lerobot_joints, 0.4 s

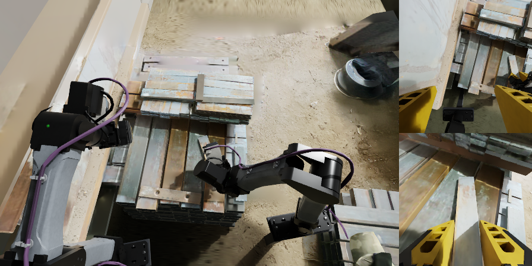R joints 59 102 42 4 40 37, 274 -54 22, 77 4 -64, 12 -99 8, 39. L joints -16 79 98 -83 -8 -15, 278 254 295, 45 2 -89, 1 -100 -1, 92. Camera -96 56 889, 50 -8 -86, -17 -99 0
{"right_j1.pos": 59.3, "right_j2.pos": 102.0, "right_j3.pos": 41.8, "right_j4.pos": 4.1, "right_j5.pos": 39.6, "right_j6.pos": 37.4, "right_grip.pos": 41, "left_j1.pos": -16.2, "left_j2.pos": 78.8, "left_j3.pos": 97.6, "left_j4.pos": -83.3, "left_j5.pos": -8.2, "left_j6.pos": -14.7, "left_grip.pos": 99}

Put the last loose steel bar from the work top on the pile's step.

{"right_j1.pos": 59.2, "right_j2.pos": 86.0, "right_j3.pos": 55.1, "right_j4.pos": -19.4, "right_j5.pos": 40.5, "right_j6.pos": 36.8, "right_grip.pos": 0, "left_j1.pos": -16.2, "left_j2.pos": 78.8, "left_j3.pos": 97.5, "left_j4.pos": -83.2, "left_j5.pos": -8.2, "left_j6.pos": -14.7, "left_grip.pos": 100}
